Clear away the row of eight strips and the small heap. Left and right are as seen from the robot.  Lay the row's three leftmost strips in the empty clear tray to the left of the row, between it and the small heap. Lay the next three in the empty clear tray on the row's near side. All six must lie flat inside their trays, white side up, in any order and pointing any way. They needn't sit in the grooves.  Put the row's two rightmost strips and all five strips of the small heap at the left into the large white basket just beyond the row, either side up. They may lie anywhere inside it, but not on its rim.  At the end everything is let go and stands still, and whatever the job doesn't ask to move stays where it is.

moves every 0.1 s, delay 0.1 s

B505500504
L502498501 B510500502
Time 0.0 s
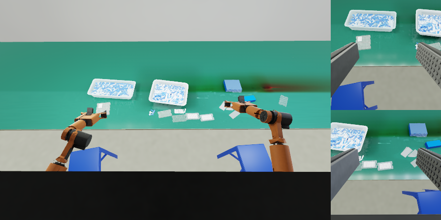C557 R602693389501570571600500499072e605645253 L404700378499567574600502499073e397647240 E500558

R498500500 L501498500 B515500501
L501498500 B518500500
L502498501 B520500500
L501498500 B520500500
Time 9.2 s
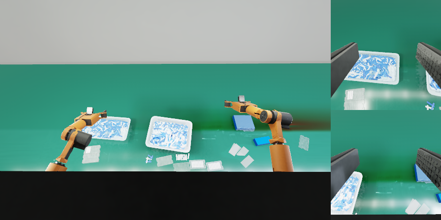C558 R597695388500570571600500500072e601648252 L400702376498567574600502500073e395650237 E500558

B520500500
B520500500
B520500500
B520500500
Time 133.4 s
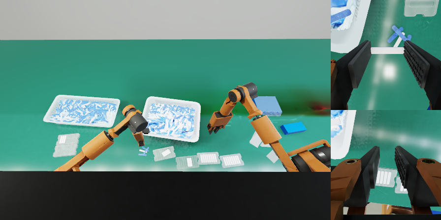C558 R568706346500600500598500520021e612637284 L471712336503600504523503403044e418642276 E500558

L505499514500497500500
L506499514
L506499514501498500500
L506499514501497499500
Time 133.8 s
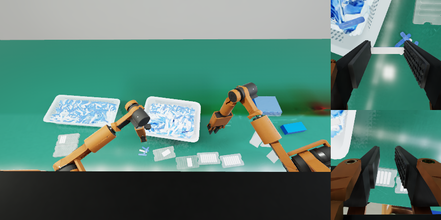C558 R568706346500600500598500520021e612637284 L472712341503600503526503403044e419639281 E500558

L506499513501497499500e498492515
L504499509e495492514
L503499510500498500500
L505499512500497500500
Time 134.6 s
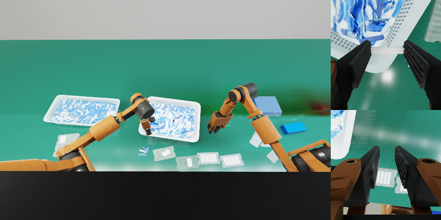C558 R568706346500600500598500520021e612637284 L477712351504600505534503406044e422634290 E500558

L506499514501497500500
L505498510
L504500509500498500500e499492511
L504502511500496499500e499490513
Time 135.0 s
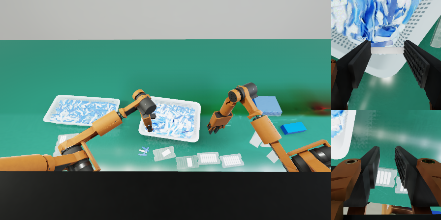C558 R568706346500600500598500520021e612637284 L478712356504600505537503407044e424631294 E500558

L504502513501496499500
L504502511501497500500
L504501509501498500500
L504500509500498500500
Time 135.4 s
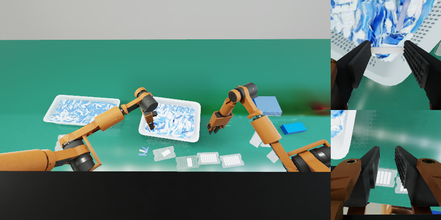C558 R568706346500600500598500520021e612637284 L480714360504600506542504409044e425627298 E500558

L504501508500497500500e501491510
L504500507e498492509
L503500505501499499500
L500502504
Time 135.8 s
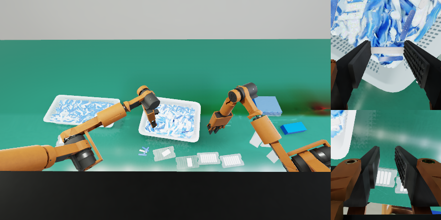C558 R568706346500600500598500520021e612637284 L482714363504600506545504411044e426624301 E500558

L500504501500498500500
L500504501
L500504501500498500500
L501504500
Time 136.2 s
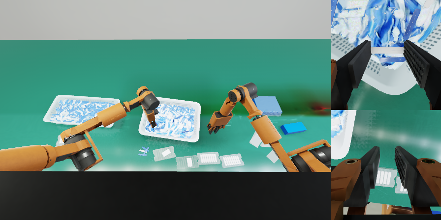C558 R568706346500600500598500520021e612637284 L481716364504600506547504412044e427624301 E500558

L501504501501498499500
L500503501
L499504500500498500500e498498503
L501503501e499496504
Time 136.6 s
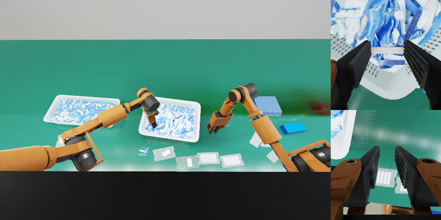C558 R568706346500600500598500520021e612637284 L482718363505600507550504413044e427625301 E500558

L500503501
L500504501500498500500
L501504501
L500502501501499500500
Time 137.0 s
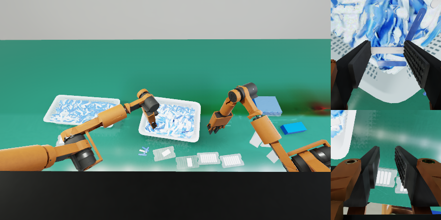C558 R568706346500600500598500520021e612637284 L481720363504600507552503414044e427624302 E500558

hold
hold
hold
hold
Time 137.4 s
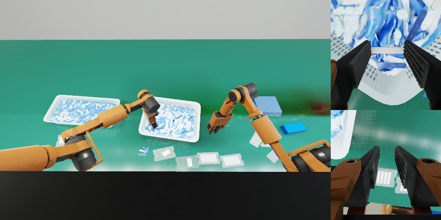C558 R568706346500600500598500520021e612637284 L482720364504600507552504415044e427624301 E500558

hold
L500500500500500500514
L500500500500500500511
L500497500500500500510
L500494500
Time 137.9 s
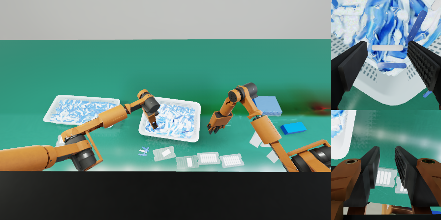C558 R568706346500600500598500520021e612637284 L482720364505600508552504415054e427624301 E500558

L500487500499495500500
L500482500499490500500
L499486495499490500500
L496492490499491500500
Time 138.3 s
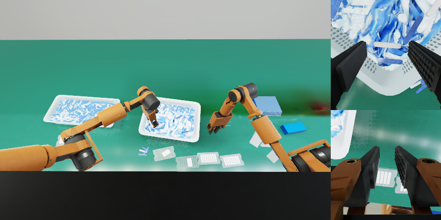C558 R568706346500600500598500520021e612637284 L482714364504600507560503420055e426624301 E500558

L496495488499492500500
L496496488499492500500
L496498488499494500500
L495501487499495500500e490506494
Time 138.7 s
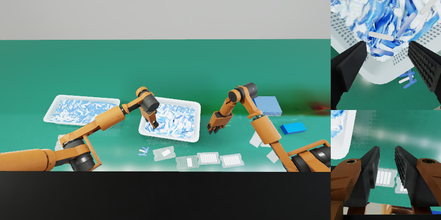C558 R568706346500600500598500520021e612637284 L481711359503600506570502428055e425628298 E500558

L495502486500495500500e490507494
L495502486500495500500
L496502486499495500500
L496502487499495500500
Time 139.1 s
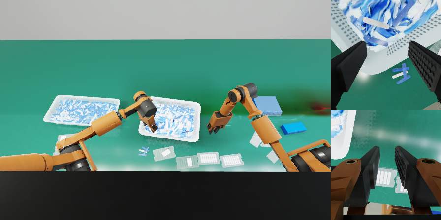C558 R568706346500600500598500520021e612637284 L479712353503600506576501435055e421631294 E500558

L496502489500496500500
L496502488500496501500
L495502487499495501500
L495502487499495500500
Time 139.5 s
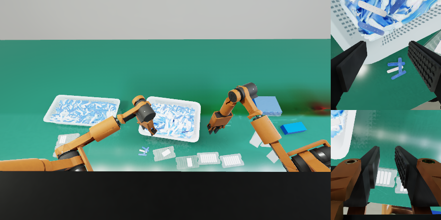C558 R568706346500600500598500520021e612637284 L477713347502600505581501441055e420634290 E500558

L495502486499495500500
L496501486499495500500
L496501487500495500500
L496502488500496500500
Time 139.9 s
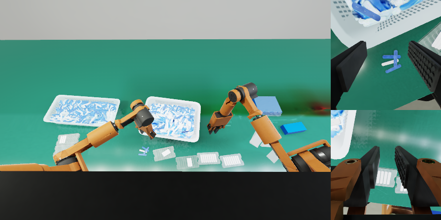C558 R568706346500600500598500520021e612637284 L476713342502600505585501447055e418637286 E500558

L496502488499496500505
L496502487499495500505
L496502487500495500500
L496502487500495500500
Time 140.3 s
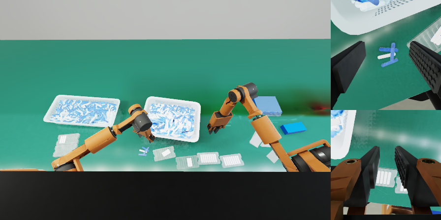C558 R568706346500600500598500520021e612637284 L474714337502600504588500453059e417640281 E500558

L495502486499495500500
L495501486499495500500
L496501488499496500500
L497503488499496500500
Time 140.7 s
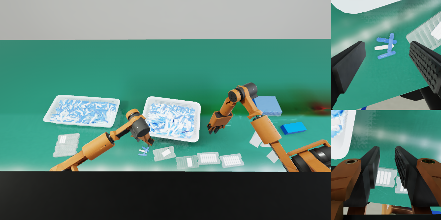C558 R568706346500600500598500520021e612637284 L472714331502600503592500460059e416642276 E500558

L496504488500494500500
L496504487500494500500
L496504486499495500500
L496504487499494500500
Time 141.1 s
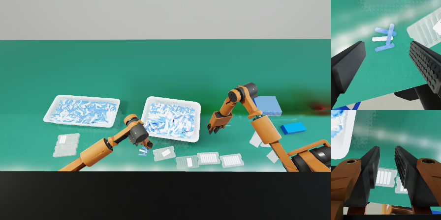C558 R568706346500600500598500520021e612637284 L471716326501600503595500468059e415644271 E500558

L496503488499494501500
L497507491499495501500
L498512494499495500500
L498513496500495500500
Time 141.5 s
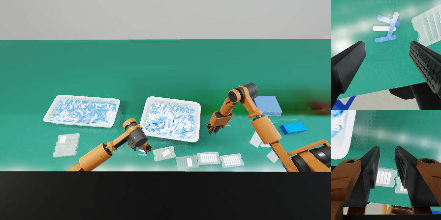C558 R568706346500600500598500520021e612637284 L468719322500600501597500477059e415646266 E500558

L499513496500496500500
L499512496499496500500
L499510496499496500500
L500507497
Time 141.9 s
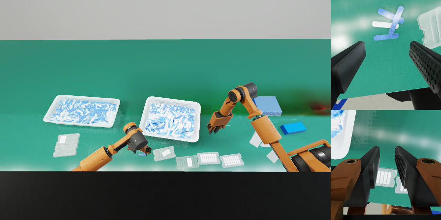C558 R568706346500600500598500520021e612637284 L468724320500600501599500483059e415647264 E500558

L500507499500498500500
L500508500500497500500
L500507500
L500506500500498500500
